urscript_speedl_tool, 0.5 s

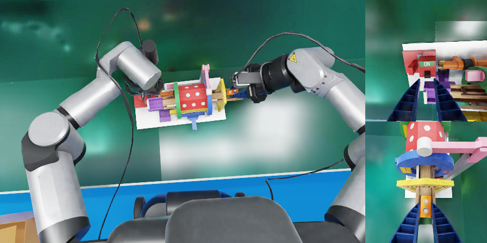R 179 928 246, -54 84 -6, -12 -1 99, 20. L -121 958 249, 0 100 0, 99 0 12, 24. Camera 1071, 0 99 15, 100 0 0

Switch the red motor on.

speedl(in_tool([-0.002, 0.001, 0.005, 0.00, 0.00, 0.00]), a=5) # right
rq_move(222) # right
speedl(in_tool([0.000, 0.001, 0.020, 0.00, 0.00, 0.00]), a=5) # left
rq_move(197) # left
